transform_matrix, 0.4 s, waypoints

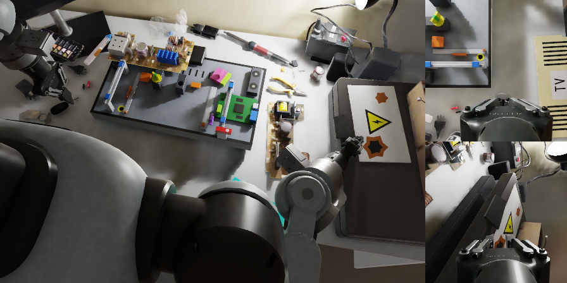R 319 -493 165, 69 -54 -48, 38 -29 88, 22. L 317 220 150, -1 -16 -99, -100 5 0, 0. Camera -36 -206 865, 39 7 -92, 17 -99 0
right matrix: 0.612 0.385 0.691 0.319 0.791 -0.294 -0.537 -0.493 -0.004 0.875 -0.484 0.165; gripper: 0.022
left matrix: -0.053 -0.999 -0.010 0.317 -0.986 0.054 -0.156 0.220 0.156 0.001 -0.988 0.150; gripper: 0.000

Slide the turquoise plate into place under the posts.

right matrix: 0.616 0.383 0.688 0.298 0.787 -0.301 -0.538 -0.476 0.001 0.873 -0.487 0.164; gripper: 0.023
left matrix: -0.052 -0.999 -0.010 0.317 -0.986 0.053 -0.156 0.219 0.157 0.002 -0.988 0.150
